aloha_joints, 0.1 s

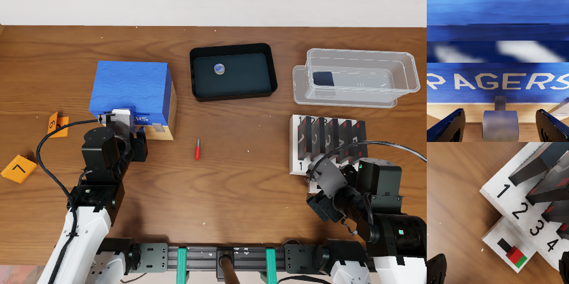R joints -1 39 33 -57 -7 -44, 176 -237 126, 46 10 -88, 63 -74 25, 83. L joints -2 58 25 -4 2 0, 314 245 135, 81 -3 -59, -3 -100 0, 54. Camera 62 33 786, 32 0 -95, 1 -100 0
[-0.028, 1.010, 0.428, -0.063, 0.036, 0.001, 0.59, -0.022, 0.679, 0.581, -0.995, -0.121, -0.775, 0.91]

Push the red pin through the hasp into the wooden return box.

[-0.028, 0.909, 0.430, -0.157, 0.031, 0.002, 0.60, 0.040, 0.751, 0.648, -0.934, -0.232, -0.690, 1.00]
